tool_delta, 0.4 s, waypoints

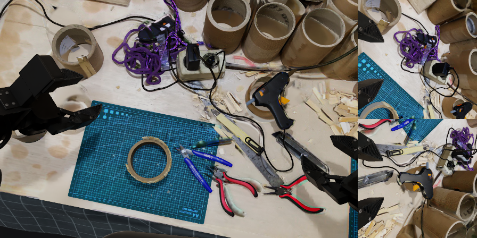R 274 717 93, -29 79 54, 83 -8 55, 63. L -175 699 198, 48 78 40, 55 8 -83, 65. Camera 851, 0 98 21, 100 0 0

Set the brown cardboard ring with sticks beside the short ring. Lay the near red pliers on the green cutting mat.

R475394554527474460468 L498590550469476543471
